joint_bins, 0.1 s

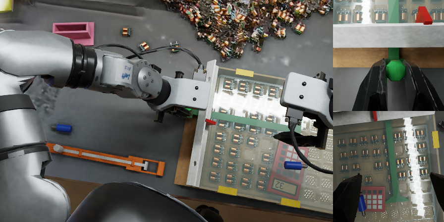R joints -86 -57 75 20 36 12 74, 312 -99 142, -11 48 -87, 98 21 -1, 79. L joints -94 64 -112 -14 -72 18 -7, 267 55 48, 20 -54 -82, -95 -30 -4, 18. Camera 100 17 724, 20 11 -97, 47 -88 0

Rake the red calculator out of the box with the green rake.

128 128 128 128 128 128 128 255 128 129 128 126 127 129 130 0
